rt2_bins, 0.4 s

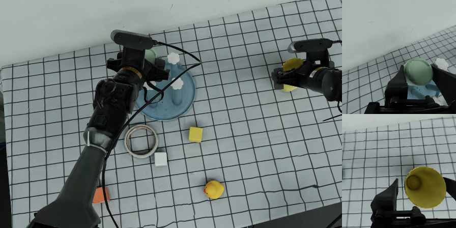R 428 -367 66, 49 -9 -87, -15 -99 2, 99. L 544 5 139, 63 -35 -69, -48 -88 1, 61. Camera 202 20 778, 28 -5 -96, -27 -96 -3

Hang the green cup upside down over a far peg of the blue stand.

0 128 128 128 128 128 128 1 128 128 128 128 128 128 115
